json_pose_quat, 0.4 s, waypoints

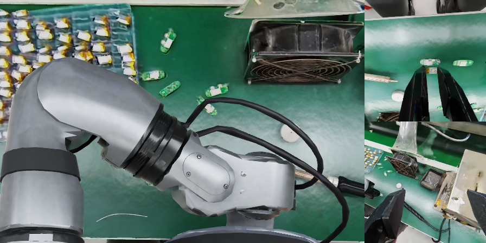R 165 -277 265, 72 34 -61, 39 -92 -5, 80. L 131 -28 30, 0 1 -100, 5 100 1, 14. Camera 109 39 753, 14 1 -99, 3 -100 0
{"right": {"position": [0.165, -0.277, 0.265], "rotation": [0.110, -0.881, -0.166, -0.429], "gripper": 0.080}, "left": {"position": [0.131, -0.028, 0.030], "rotation": [0.001, -0.023, -1.000, -0.004], "gripper": 0.014}}

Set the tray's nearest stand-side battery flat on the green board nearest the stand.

{"right": {"position": [0.165, -0.277, 0.266]}, "left": {"position": [0.128, -0.029, 0.018], "rotation": [0.005, -0.023, -1.000, -0.004], "gripper": 0.009}}
